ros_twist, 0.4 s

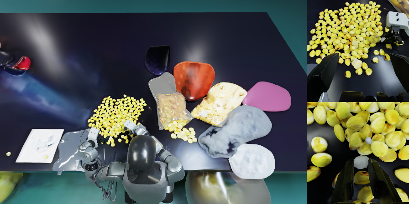R 314 142 12, 25 48 -84, 88 -48 -1, 19. L 222 288 172, 76 -28 -59, -34 -94 1, 82. Camera -124 -47 1127, 53 3 -85, 5 -100 -1

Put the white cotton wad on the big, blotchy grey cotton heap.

right_twist: {linear: {x: 0.001, y: 0.001, z: 0.062}, angular: {x: 0.00, y: 0.00, z: 0.01}}
right_gripper: {position: 0.008}
left_twist: {linear: {x: 0.000, y: 0.000, z: 0.000}, angular: {x: 0.00, y: 0.00, z: 0.00}}
left_gripper: {position: 0.082}
